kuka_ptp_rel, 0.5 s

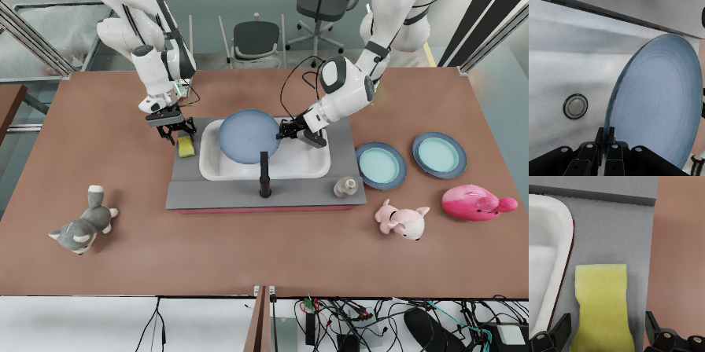R joints -7 -20 47 -168 32 178 0, 389 -338 164, 46 8 -89, 18 -98 1, 80. L joints -26 4 -17 -132 -67 148 13, 400 71 224, -1 -67 -74, 2 -74 67, 8. Camera 826 24 937, -34 -2 -94, 0 100 -2

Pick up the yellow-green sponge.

R: PTP_REL {A1 -1.48, A2 1.00, A3 1.40, A4 0.25, A5 0.15, A6 0.81, A7 -0.20}
R: GRIP(79.9)
L: GRIP(0.0)
